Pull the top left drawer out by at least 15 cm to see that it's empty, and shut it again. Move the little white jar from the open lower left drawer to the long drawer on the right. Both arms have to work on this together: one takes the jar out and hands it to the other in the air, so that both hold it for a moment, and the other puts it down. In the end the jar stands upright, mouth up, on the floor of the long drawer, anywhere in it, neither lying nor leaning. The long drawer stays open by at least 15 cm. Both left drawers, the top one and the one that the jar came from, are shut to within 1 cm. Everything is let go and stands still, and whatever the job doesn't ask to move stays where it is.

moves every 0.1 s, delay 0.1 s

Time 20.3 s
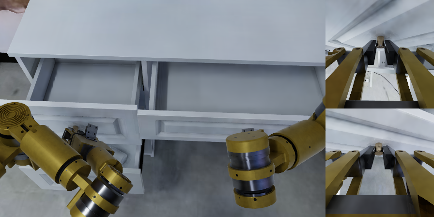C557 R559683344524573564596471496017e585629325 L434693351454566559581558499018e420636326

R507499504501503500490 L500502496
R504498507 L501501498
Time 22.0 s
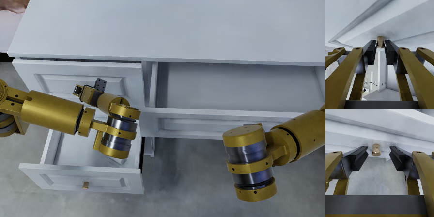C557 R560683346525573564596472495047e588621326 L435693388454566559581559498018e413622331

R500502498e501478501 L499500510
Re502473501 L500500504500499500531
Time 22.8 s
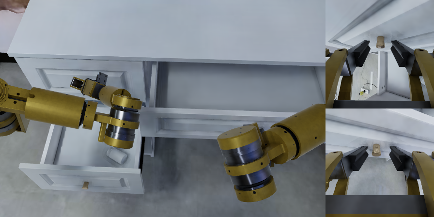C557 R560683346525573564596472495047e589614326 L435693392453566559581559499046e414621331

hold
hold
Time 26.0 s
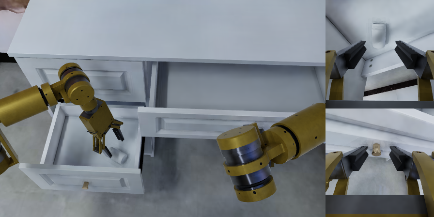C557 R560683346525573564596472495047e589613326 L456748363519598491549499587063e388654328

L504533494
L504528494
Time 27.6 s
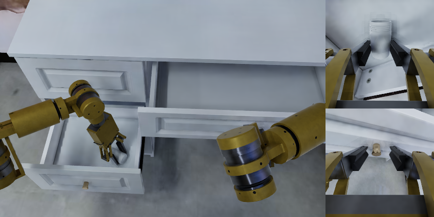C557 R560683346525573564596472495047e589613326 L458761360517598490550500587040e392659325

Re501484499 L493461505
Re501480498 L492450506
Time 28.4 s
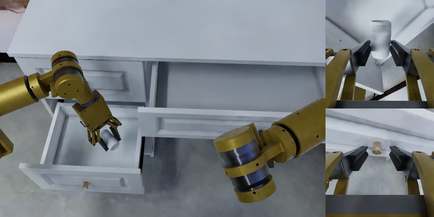C557 R560683345525573564596472495047e588606325 L456727359516599493578492562040e384645332

R486469488498498504500 L507460491509530499490
R481461486495497507500 L506460491509530499490
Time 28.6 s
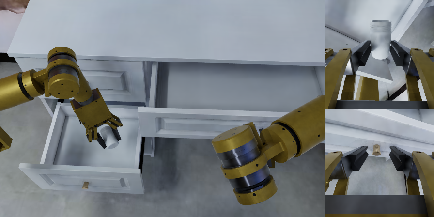C557 R558678344524573563596472496047e587601324 L457719356515599496590488542040e383642333

R476459492489494516500e544463500 L506460491509530498490e500486504
R473461498484491524500e575474505 L507460492509530498490e501486504
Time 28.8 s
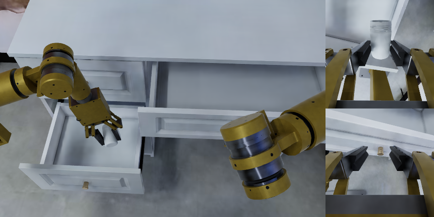C557 R554672341520576562597475499047e588597324 L458713354515599498596486525040e383639334

R475460505482492527500 L508461490509530498490
R474464504481492527500 L507461490510530499490
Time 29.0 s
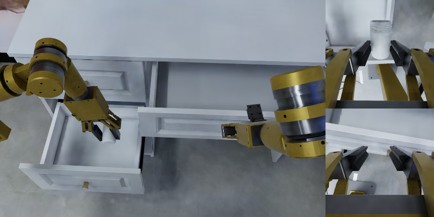C557 R547661341497586551599496512047e606592325 L459703352517599501598483496040e383635335

R469469503480493527500 L506460491510530499490
R462474502480493527500 L507460491509530499490
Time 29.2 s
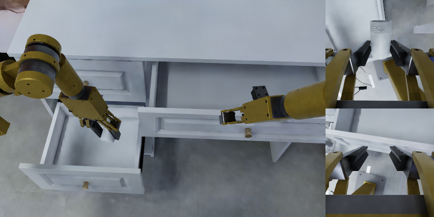C557 R540654341476589538597517519047e620595325 L460695350518598504595484472040e383631335

R450482500481492525519 L507460491509530498490
R440488498481492523519 L507460490509530498490
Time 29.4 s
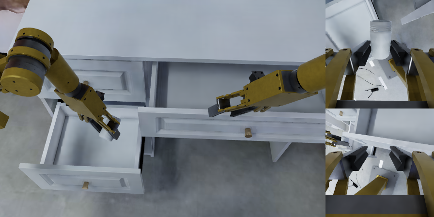C557 R531649342457587525590538522050e627602325 L461687347520598505585485450040e384626336

R433494495481492522513 L507459490509530499490
R430497495482492522500 L507459490509530499490
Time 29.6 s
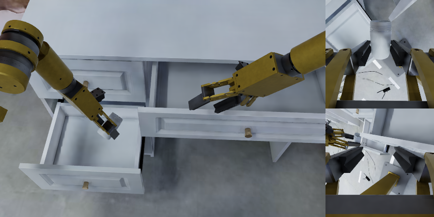C557 R519646343442581511581555522065e627610326 L462679345523597506571488431040e384622337

R429499494482491522500e465552504 L508460490509530498490
R429498493482491522500e457552501 L507460491509529498490
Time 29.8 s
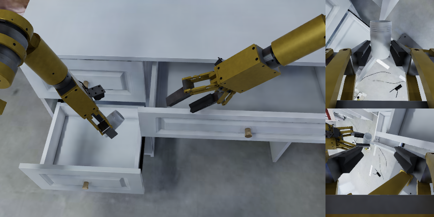C557 R504646344429571499569569521066e622619328 L464671342525596507552492415040e385617337

R441498492484493517500 L506468492507523499490
R456498493488495512500 L505476494505517499490e507489500
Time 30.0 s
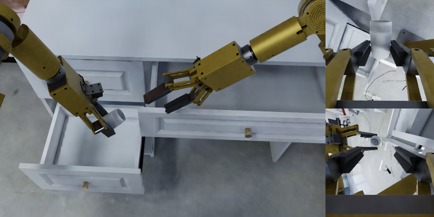C557 R491646343420559487556581517066e614629328 L465663340528596507534497406040e386613337

R475496495493498507500 L503487497503508499490
R490496497497500503500 L502496499
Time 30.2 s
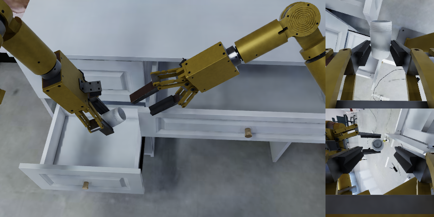C557 R484646343417552481550586514066e608633328 L465659339529595507524500403040e387611337

R496495499
R497495500
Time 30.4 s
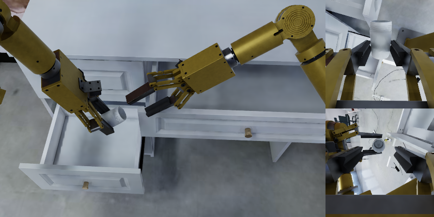C557 R483646342416551480549586513066e607634327 L466659339530595507523500403040e387611337

R497495499
R497495499
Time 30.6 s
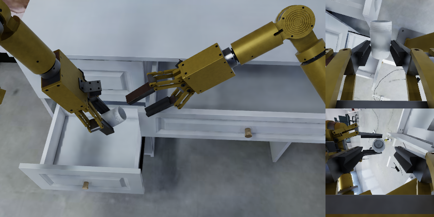C557 R483646342416550480549586513066e607634327 L466659339530595507523500403040e387611337

R498497500
R499498500
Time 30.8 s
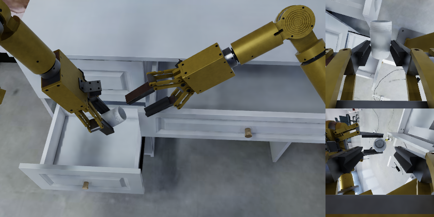C557 R482645342416550479548587513066e607634327 L466659339530595507523500403040e387611337

hold
hold
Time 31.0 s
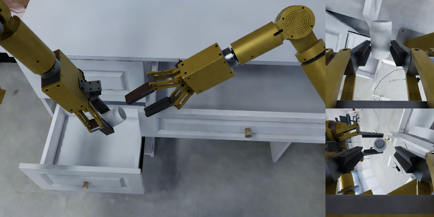C557 R482645342416550479548587512066e607634327 L466659339530595507523500403040e387611337

R493504499
R487509499
R480514496499501499500
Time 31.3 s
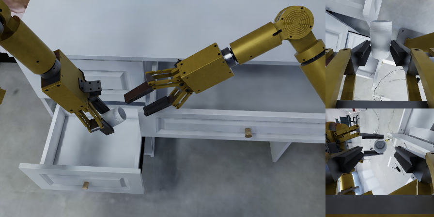C557 R482645342415550480548587512066e607634327 L466659339530595507523500403040e387611337

R474517494
R474516491
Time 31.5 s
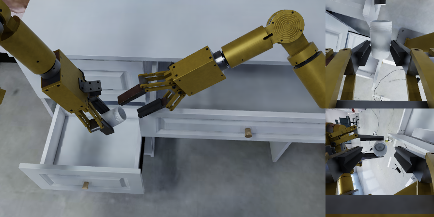C557 R476648342416550481549587511066e604635327 L466659339530595507523500403040e387611337

R477514491
R484510494
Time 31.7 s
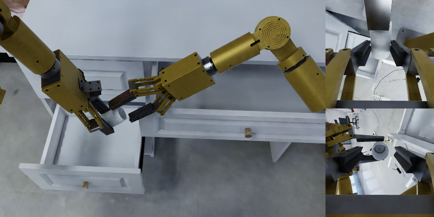C557 R471652341416550481549587511066e600637326 L466659339530595507523500403040e387611337

R490506495
R495503498500499501460
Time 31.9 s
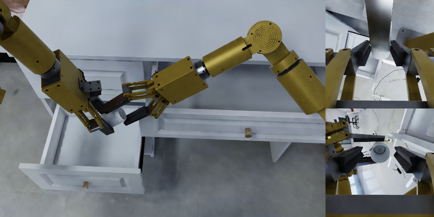C557 R468653340416550481549587511066e598638326 L466659339530595507523500403040e387611337

R498501499500499501460
R500501500500500500460
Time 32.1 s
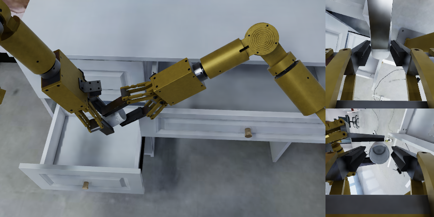C557 R468654340416550480549587512046e597638326 L466659339530595507523500403040e387611337

R500500500500500500464
R500500500500500500464
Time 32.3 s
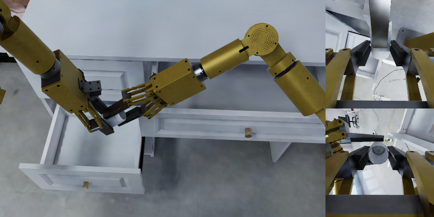C557 R468654340416550480549587512037e597638326 L466659339530595507523500403040e387611337

R500500500500500500464
hold
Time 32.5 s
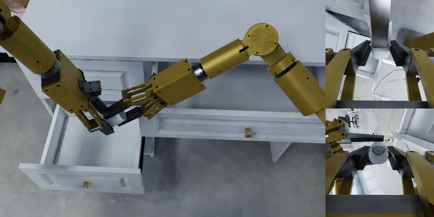C557 R468654340416550480549587512037e597638326 L466659339530595507523500403040e387611337

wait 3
L500500500500500500525
L500500500500500500525
L500500500500500500524
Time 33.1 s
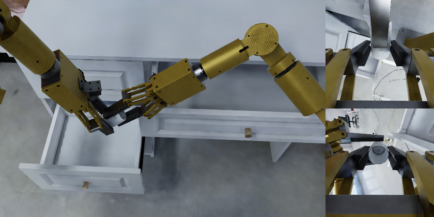C557 R468654340416550480549587512037e597638326 L466659339530595507523500403049e387611337

L500500500500500500508
hold
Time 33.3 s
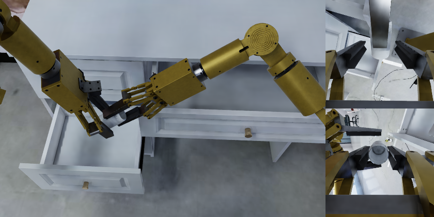C557 R468654340416550480549587512037e597638326 L466659339530595507523500403063e387611337

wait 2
R508495502 L496491499
R517490504 L493482497
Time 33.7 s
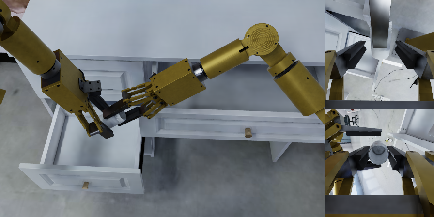C557 R468654340416550480548587512037e598638326 L465658339530595507523500403063e387611337

R533487512501501496490 L490496490501502503460
R545484518502501493490 L489515483501505506460
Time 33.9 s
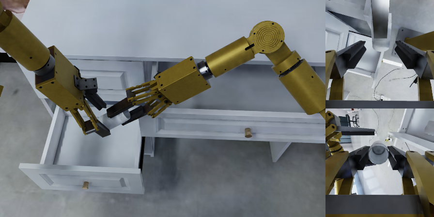C557 R472653340416551479549586511037e600637326 L464655338529595508523501403058e387609336

R553486525505501488490 L491540479501506508460
R557491528506501483490 L494557478502506509466
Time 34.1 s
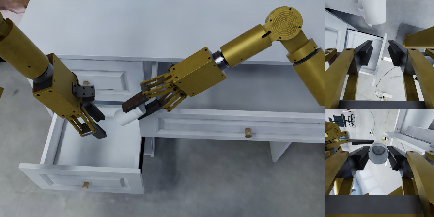C557 R483650343420557480555582513037e604631328 L461660334525597508519503402026e388610336

R558491529506500481490 L494564476501507509482
R557490528506500481490 L494564475501507509500
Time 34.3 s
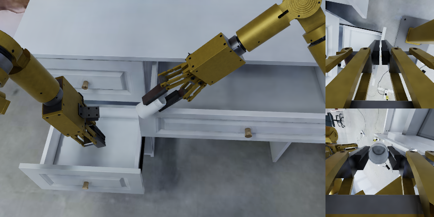C557 R495649348429568482566573515037e606621329 L460672330519598509515506401002e389617337

R556489527506501482490 L494564475501507509500
R556489527506501482490 L494564475500508509500e519548492
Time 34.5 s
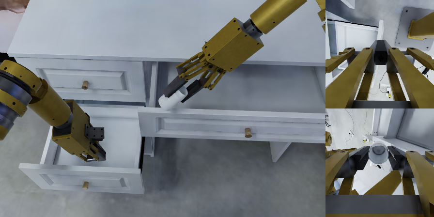C557 R508649354439578485576562517037e606610329 L459685326513599510510508401000e392624336

R556490527506500481490 L495563481500506508500e516550489
R555490525506500481490 L498564485500506507500
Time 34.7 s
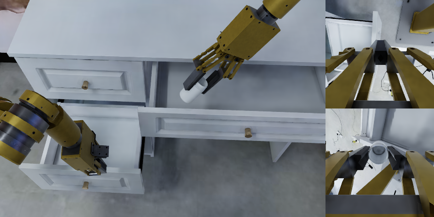C557 R518648358448584487582554519037e605602328 L458695323509599510506510401000e395631335

R555493524506501481490e478459484 L497559496500505506500
R555497524506501480490 L497554504500503505500
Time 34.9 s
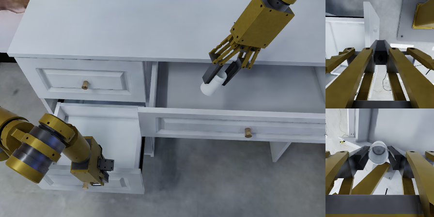C557 R534647365465593492591536522037e600590324 L458710320504599511499511401000e397642332

R546514517505500482490 L497536512499501503500
R539529512505500484490 L496521517e494515495
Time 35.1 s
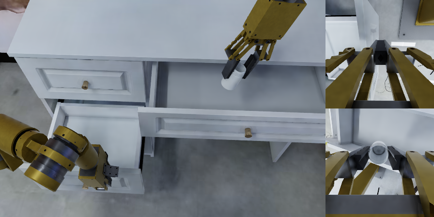C557 R545648369479598495595522523037e596585322 L457720322501599511496511401000e396647330

R531549508503500487490 L498508520e495509497
R522559504502500490490 L499504515
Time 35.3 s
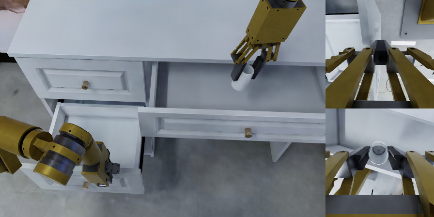C557 R552654371490599499597510523037e598588323 L457724326500599511496511401000e395649329

R516559501501499492490 L499501521504499500500
R512553499501500494490 L499500528507499500500
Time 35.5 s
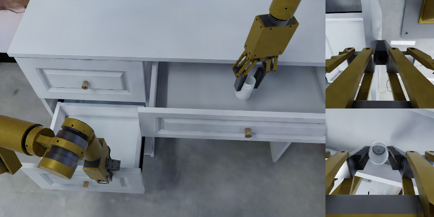C557 R556666372496600500597503523037e602596326 L457724329500599511496511401000e394650329

R506536499 L499501537510500500500
R503523499 L499501544512500500500
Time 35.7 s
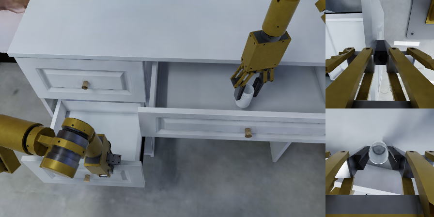C557 R558676372500600501597500523037e604602327 L457724336501599517497517402000e393649329

R501510499 L499501552515500501500
R501503499 L498502558517500501500
